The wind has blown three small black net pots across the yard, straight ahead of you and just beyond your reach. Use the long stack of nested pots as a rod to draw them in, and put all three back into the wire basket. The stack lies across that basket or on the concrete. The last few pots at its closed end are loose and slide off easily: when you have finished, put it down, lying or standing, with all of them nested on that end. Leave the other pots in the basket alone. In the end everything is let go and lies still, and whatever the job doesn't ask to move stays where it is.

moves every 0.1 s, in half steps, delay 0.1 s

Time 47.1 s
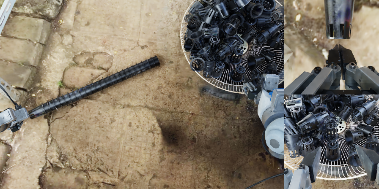C575 R592765338500565576600500499056e646649252 L378838315518594531544521412005e394697240

L537408466511490484519
L555400465511492482532
L555402463511492484523
L548416470508492487526
L541432475506494489516
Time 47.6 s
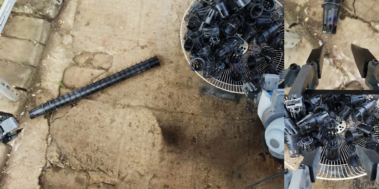C575 R592765338500565576600500499056e646649252 L381816304523589540554522419044e378680218

L533454488506496491513
L518470493505498495506e494490464
L509486497
L504496499
hold
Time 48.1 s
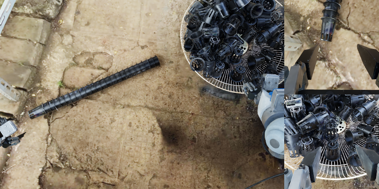C575 R592765338500565576600500499056e646649252 L386807301526586544558523421060e376675208

hold
hold
hold
hold
hold
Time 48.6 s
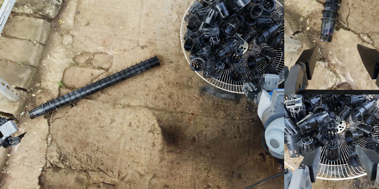C575 R592765338500565576600500499056e646649252 L387807301526586544557523421060e376675208

hold
hold
hold
hold
hold
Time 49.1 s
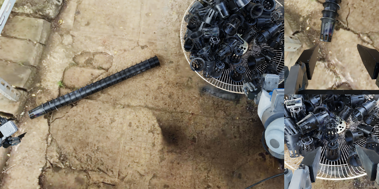C575 R592765338500565576600500499056e646649252 L387807301526586544557522421060e376675208

hold
hold
hold
hold
hold
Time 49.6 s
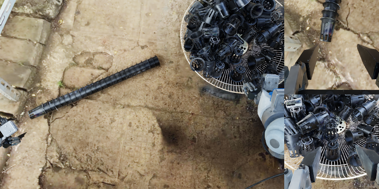C575 R592765338500565576600500499056e646649252 L387807301526586544557522421060e376675208

done
